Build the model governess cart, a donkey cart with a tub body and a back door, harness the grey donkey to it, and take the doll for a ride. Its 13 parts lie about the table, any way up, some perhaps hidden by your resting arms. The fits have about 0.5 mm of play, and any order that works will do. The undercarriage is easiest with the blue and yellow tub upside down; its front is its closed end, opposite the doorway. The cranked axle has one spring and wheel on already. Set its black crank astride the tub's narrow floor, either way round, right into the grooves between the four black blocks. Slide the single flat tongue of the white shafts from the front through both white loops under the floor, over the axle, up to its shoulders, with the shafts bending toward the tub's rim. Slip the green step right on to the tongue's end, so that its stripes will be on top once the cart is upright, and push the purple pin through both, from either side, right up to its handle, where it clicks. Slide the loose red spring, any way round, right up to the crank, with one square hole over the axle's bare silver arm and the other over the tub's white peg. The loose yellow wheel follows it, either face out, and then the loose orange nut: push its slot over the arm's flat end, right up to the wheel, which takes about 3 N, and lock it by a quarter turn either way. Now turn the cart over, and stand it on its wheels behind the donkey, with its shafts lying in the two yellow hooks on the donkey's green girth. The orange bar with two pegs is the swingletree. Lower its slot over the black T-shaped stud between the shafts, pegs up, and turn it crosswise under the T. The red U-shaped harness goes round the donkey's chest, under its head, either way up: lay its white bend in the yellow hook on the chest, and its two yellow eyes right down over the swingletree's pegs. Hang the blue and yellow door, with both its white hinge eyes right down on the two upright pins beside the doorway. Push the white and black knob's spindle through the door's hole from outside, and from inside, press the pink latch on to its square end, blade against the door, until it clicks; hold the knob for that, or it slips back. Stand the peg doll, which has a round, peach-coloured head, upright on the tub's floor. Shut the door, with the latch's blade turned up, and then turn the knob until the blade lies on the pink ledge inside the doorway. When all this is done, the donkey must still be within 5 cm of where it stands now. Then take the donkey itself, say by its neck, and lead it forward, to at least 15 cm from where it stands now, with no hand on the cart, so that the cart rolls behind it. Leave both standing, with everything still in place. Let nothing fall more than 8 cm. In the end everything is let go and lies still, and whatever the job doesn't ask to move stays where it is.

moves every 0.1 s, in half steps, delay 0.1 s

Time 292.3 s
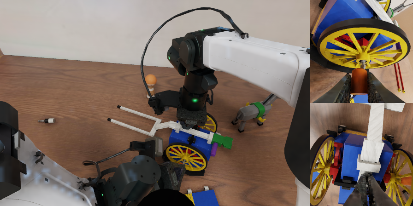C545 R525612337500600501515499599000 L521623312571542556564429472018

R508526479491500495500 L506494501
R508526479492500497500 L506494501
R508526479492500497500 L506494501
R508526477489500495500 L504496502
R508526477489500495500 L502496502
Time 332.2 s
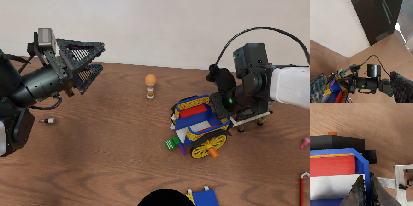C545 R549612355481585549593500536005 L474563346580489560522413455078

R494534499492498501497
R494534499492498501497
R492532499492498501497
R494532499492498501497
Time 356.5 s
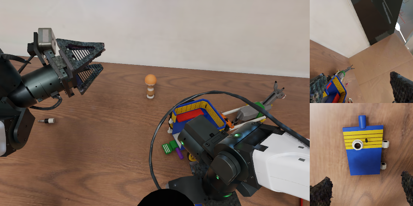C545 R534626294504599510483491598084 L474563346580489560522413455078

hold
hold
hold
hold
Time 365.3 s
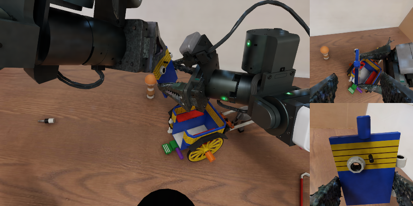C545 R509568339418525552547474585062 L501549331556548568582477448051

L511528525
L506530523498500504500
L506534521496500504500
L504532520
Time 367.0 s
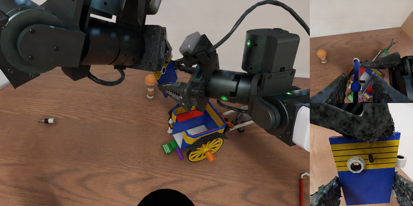C545 R509568339418525552547474585062 L506554338555549568583478449021

L500504500498502500495
hold
hold
hold
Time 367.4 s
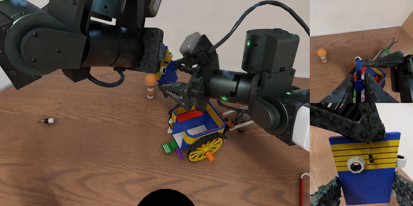C545 R510568339418525552547474585062 L506555339555549567583477449011

hold
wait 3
R500498500500500500522
R500498500500500500522
R500500500500500500512
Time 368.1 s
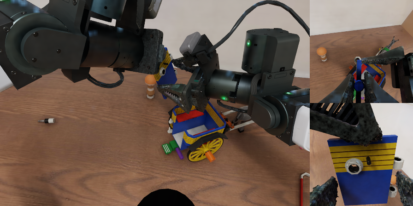C545 R509568339418525552547474585076 L506556338555550566583478448011

L500490500
L500490500
L500490500
L500490500
L500490500
L500490500
L500492500
R507502493 L500492500
R515500488 L500494498
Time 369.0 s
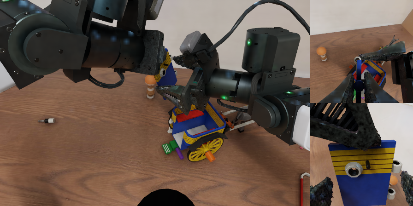C545 R509568339418524553547474585082 L506556338555550566582478448011

R539494472 L500494498
R560490456 L500494498
R566504459486504497494 L500494498
R563522468471510495494 L500494498
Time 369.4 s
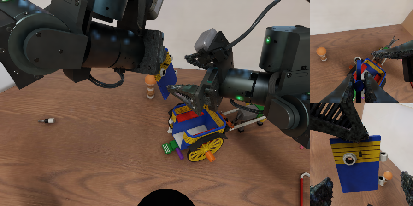C545 R517565336420525555550475583081 L506556338555550566582478448011

R556548492451522491486 L505516493490490501490
R552548513444532485488 L511538489480480504490
R551544531444540480483 L519584484465460514490
R558558540441546472488 L527622487456442522490
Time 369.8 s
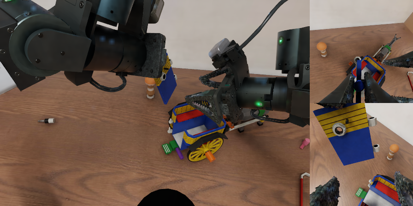C545 R525574333428547552557497582063 L506559336551555566585476453011

R562566542438548466483 L527646491465430530490
R564568542440546462488 L522644496481422530490
R566568540441544458484 L510624501501428528504
R568568537443542453488 L505606508515434527500
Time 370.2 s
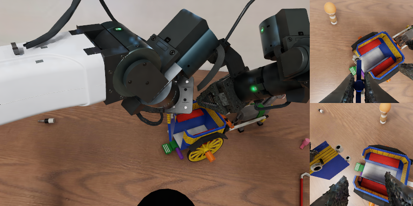C545 R534585337449576541574514566041 L513584331521576561598487483011

R568568535445540449489 L493592531520448520490
R566568536446536445494 L489588549520460516490
R566568534448532441500 L484558542515474513490
R567570531448528439500 L474544519506484516490
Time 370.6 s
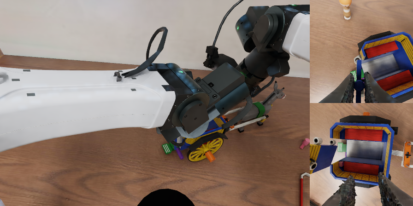C545 R543595341476596516588514546027 L516597334501573569600494505011

R549548523467520455500 L471530511504490516490
R532526517489512471500 L473526509501492514490
R517504504498506484500 L475528507501494514504
R508496501501502490500 L477528506499494514500
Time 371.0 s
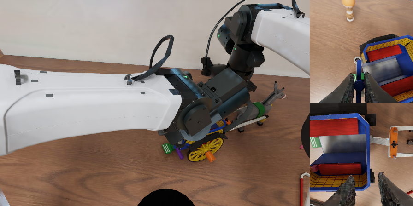C545 R550603345496600500593504537027 L516598336498571570600495508011

R504498498499502494500 L480526504499494512490
R504500496 L486520501499496508490
L492510499
L496502500
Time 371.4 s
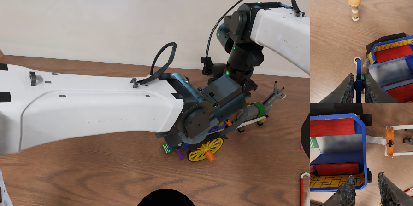C545 R550603345499600500593501536027 L513601336493571570599499510011

hold
L500500500500500500504
hold
L502500500500502500490
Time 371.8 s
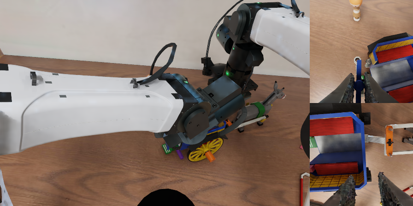C545 R551603345500600500593500536027 L513602336492571570599500511011

R498516500
R498530498 L502500500500502500504
R500532496 L500500500
R501536488 L502500500500500500490
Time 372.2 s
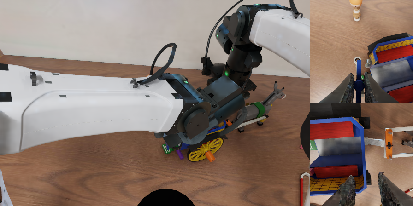C545 R550604346500600501593500536027 L513602336492571570599500511011

R501534490 L502500500
R501530490 L502498500500500500504
R501528488
R501526490 L502498500500500500490
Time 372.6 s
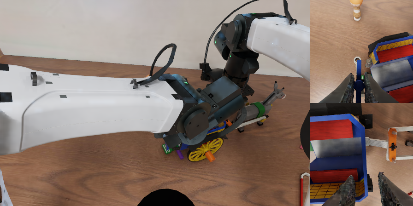C545 R550608346500600501593500536027 L513602336492571570599501511011

R501530490
R501524490 L502498500500500500504
R501524490
R501526490 L502498500500500500490
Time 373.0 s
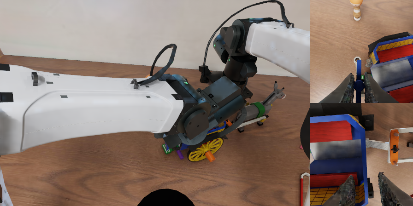C545 R550610346500600501593500536027 L513602336492571570599501511011

R501524488 L502496500
R501522488 L504496502500500498504
R501520488 L504494502
R501518490 L504494502502502498490
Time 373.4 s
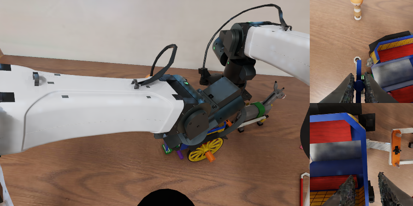C545 R550612346500600501593500536027 L512603336491571570599501511011

R501516490 L504494502
R501514490 L504496502500500498504
R501514490 L504496500
R501514490496500498479 L504496500500500498490
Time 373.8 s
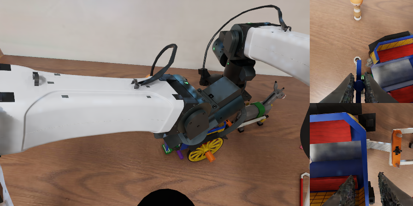C545 R550612346500600501593500536027 L512602336491571570599501511011

R501508492496500498479
R500504496498500500493 L500500500500500500504
R500504496
R502504496 L500500500500500500490
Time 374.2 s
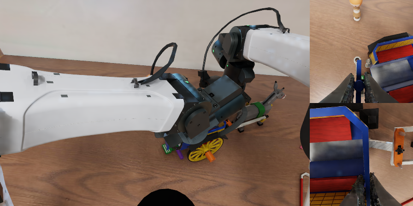C545 R550613345500600500593500536005 L513602337492571570599501511011

R502504496
R502504496 L500500500500500500504
R502504496
R500504496 L500500500500500500490
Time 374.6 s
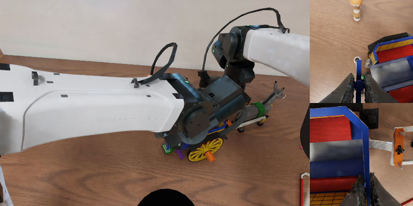C545 R550613345500600500593500536005 L513602337492571570599501511011

R500504496
R500504496 L500500500500500500504
R500504496
R502504496 L500500500500500500490
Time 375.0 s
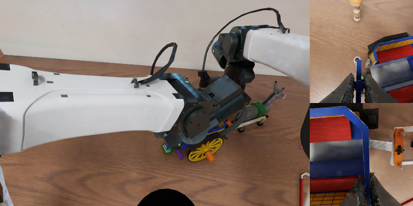C545 R550613345500600500593500536005 L513602337492571570599501511011

R502504496
R500504496 L508500503500502500504
R500504496 L517500504
R502504496 L521500506498502498490
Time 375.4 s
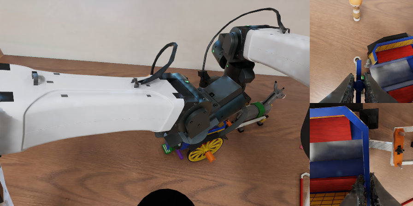C545 R550613345500600500593500536005 L513601337492571570599500511011

R502504496 L514504503
R500504496 L514504501498502500504
R500504496 L514506501
R502504496 L518506502498504502490
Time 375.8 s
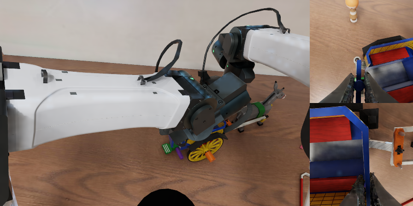C545 R550613345500600500593500536005 L516601338493571571599499511011

R500502496 L516506502
R500504496 L512506499496504502504
R500504496 L508504497
R500504496 L504504498498502502490
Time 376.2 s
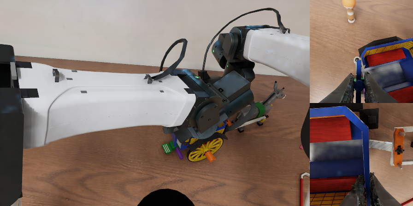C545 R550613345500600500593500536005 L518601339493571570599499511011

R500504496 L504506496
R500504496 L504508496498502502504
R500504496 L502506496
R500504496 L502506498498502502490
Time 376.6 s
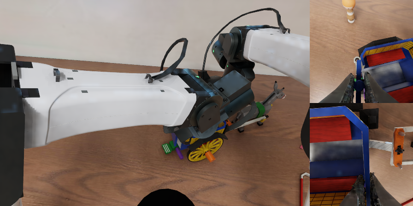C545 R550613345500600500593500536005 L518601339493571570599499511011

R500502496 L502504498
R500504496 L502502498498502500504
R500502498
R500502498 L500500498500502500490
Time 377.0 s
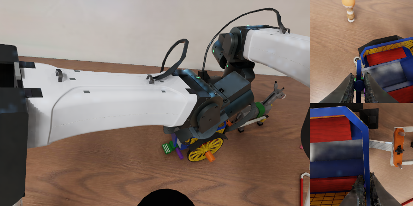C545 R550613345500600500593500536005 L518602339493571570599500510011

hold
L500500498500500500504
L500504498500500500490
L500508498
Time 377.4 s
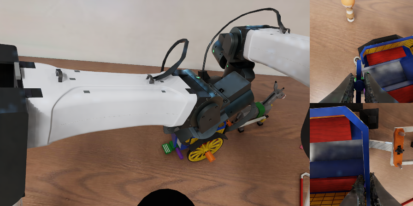C545 R550613345500600500593500536005 L518602339493571570600500510011

L500508498500500498504
L500508498
L500508498500500500490
L500508498
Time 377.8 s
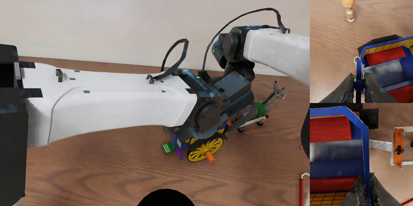C545 R550613345500600500593500536005 L518602339493571570600500510011

L500508498
L500508498
L498506498
L498504498
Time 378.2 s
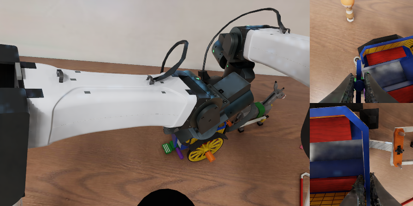C545 R551613345500600500593500536005 L518602339493571570600500510011

L498504498500500500504
hold
L498500498500500500490
hold
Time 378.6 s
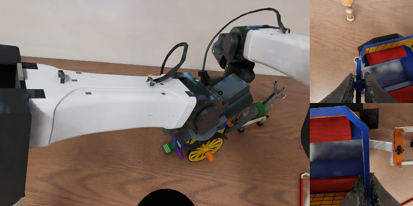C545 R551613345500600500593500536005 L518603339494571570600500510011

hold
L500502498
L500506498
L500506500500500500504
hold
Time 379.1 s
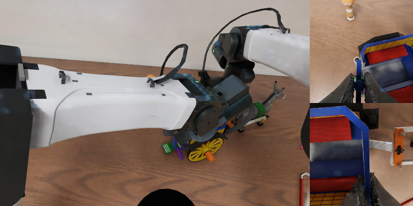C545 R551613345500600500593500536005 L518604339493571570600500510011

L500500500500500500490
hold
L500502500
hold
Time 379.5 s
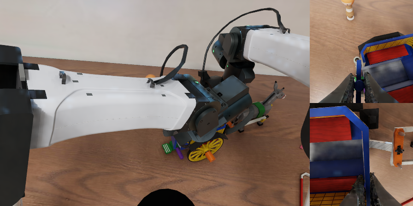C545 R551613345500600500593500536005 L518604339493571570600500510011

L500502500500500500504
hold
L500502500500500500490
hold
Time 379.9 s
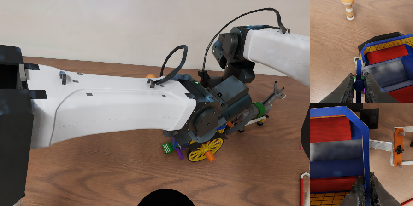C545 R551613345500600500593500536005 L518604339494571570600500510011

L500504500
L500510500500500500504
L500508500
L500506500500500500490
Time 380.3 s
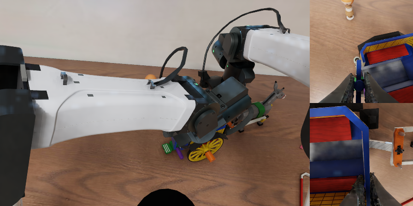C545 R551613345500600500593500536005 L518605339494571570600499509011

hold
hold
L500504500
L500506500
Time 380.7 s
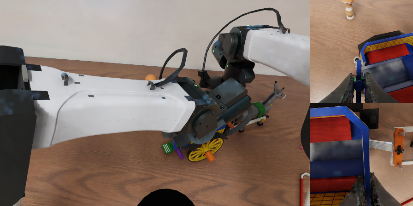C545 R551613345500600500593500536005 L518605339494571570600499509011

L500512500
L500516500
L500516500
L500516500500500502504
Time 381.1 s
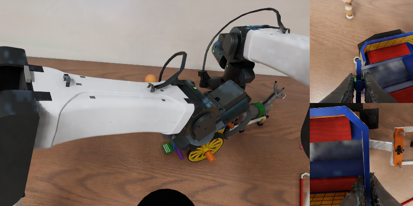C545 R551613345500600500593500536005 L518606339494571570600499509011

L500514500
L500512500500500502490
L500510500
L500510500
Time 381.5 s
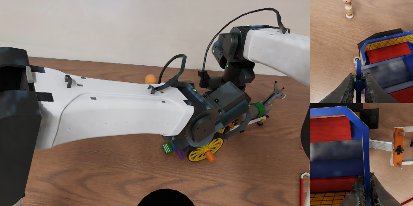C545 R551613345500600500593500536005 L518607339494571570600499509011

L500508500
L500508500
L500508500
L500508500
L500508500
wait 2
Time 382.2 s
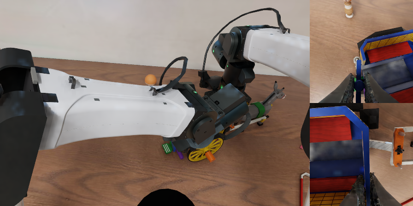C545 R551613345500600500593500536005 L518608339494571571600499509011

L498500500498498500490
L500498500498496500490
L502498502498492500490
L504498502500488500490
L504498504500486498490
L504496504500484496490
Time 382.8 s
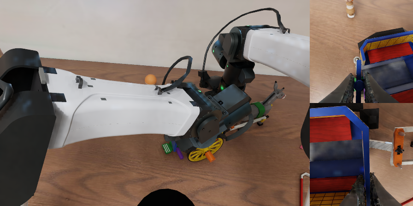C545 R551613345500600500593500536005 L518608339491570570599500512011

L504496504500482496490
L506496503500482496490
L504496504500482496490
L506496503500482496490
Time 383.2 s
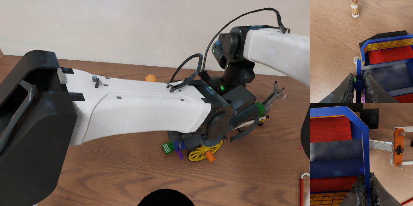C545 R551613345500600500593500536005 L519608339486571569598501519011

L504496504502482496490
L504496504502482496490
L504496504502484496490
L504496502502486496490
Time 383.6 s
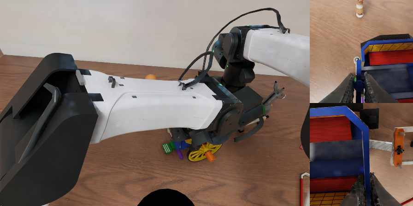C545 R551613345500600500593500536005 L520608339480571568596501528011

L504496502502488496490
L502496502500490496490
L502496502500492496490
L502496502
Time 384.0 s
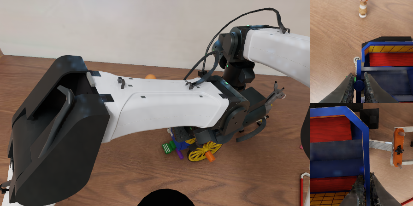C545 R551613345500600500593500536005 L520608339477570567594500533011

L502496502
L502496502
hold
hold
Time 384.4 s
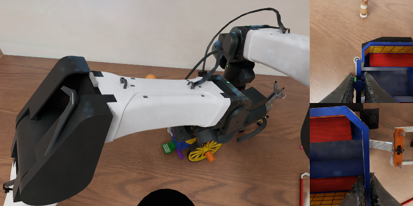C545 R551613345500600500593500536005 L520608339476570567594500534011

hold
hold
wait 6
L502498500500502500518
L500498500500502500518
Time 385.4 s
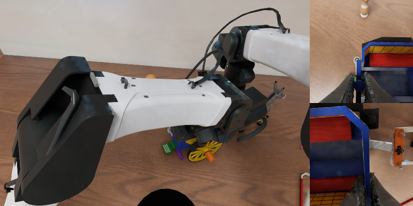C545 R551613345500600500593500536005 L520608339476571566594500535013

L500498500500502500514
L498496502
L498494502
L498494502
